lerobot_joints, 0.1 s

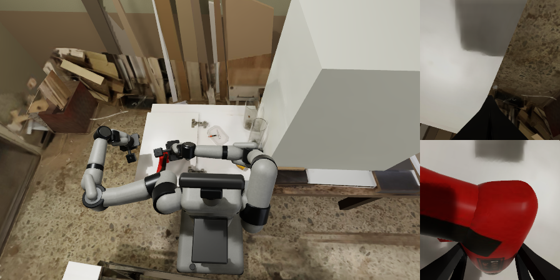R joints -36 1 -80 -105 -16 63 -41, 301 233 76, 10 45 -89, 92 29 25, 48. L joints 38 87 52 -110 -42 -73 -42, 335 419 94, 19 -10 -98, -27 95 -15, 0. Camera -189 -4 1196, 46 2 -89, 4 -100 0
{"right_j1.pos": -36.0, "right_j2.pos": 0.8, "right_j3.pos": -79.5, "right_j4.pos": -105.1, "right_j5.pos": -16.0, "right_j6.pos": 63.1, "right_j7.pos": -41.4, "right_grip.pos": 53, "left_j1.pos": 37.6, "left_j2.pos": 86.6, "left_j3.pos": 51.5, "left_j4.pos": -109.6, "left_j5.pos": -42.2, "left_j6.pos": -73.2, "left_j7.pos": -41.7, "left_grip.pos": 0}

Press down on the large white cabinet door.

{"right_j1.pos": -43.6, "right_j2.pos": -5.5, "right_j3.pos": -83.0, "right_j4.pos": -97.9, "right_j5.pos": -17.0, "right_j6.pos": 64.3, "right_j7.pos": -47.2, "right_grip.pos": 3, "left_j1.pos": 37.7, "left_j2.pos": 86.6, "left_j3.pos": 51.5, "left_j4.pos": -109.6, "left_j5.pos": -42.2, "left_j6.pos": -73.2, "left_j7.pos": -41.7, "left_grip.pos": 0}
